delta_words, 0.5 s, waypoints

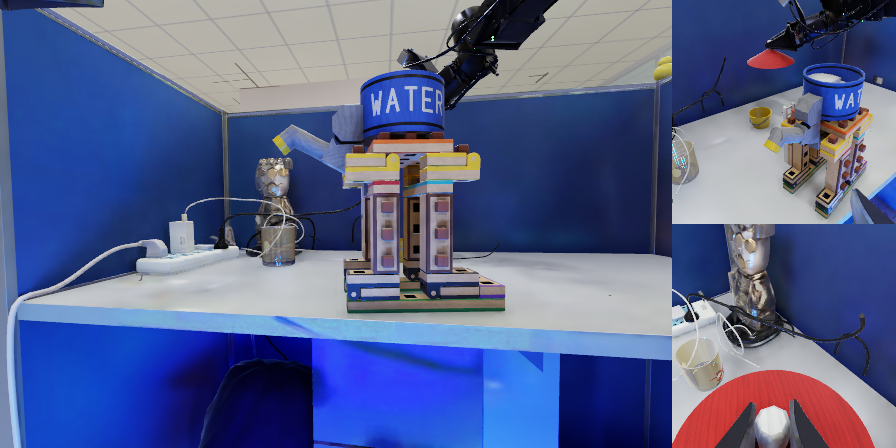R 132 -183 642, -61 33 72, 76 -2 65, 16. L -215 -216 287, 73 9 68, 68 1 -73, 86. Camera 124, 0 4 100, 100 1 0

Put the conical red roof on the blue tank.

R left 20 up 44 near 88 tipnear 1 ccw 9 close 15 L down 5 away 1 tipnear 1 open 1
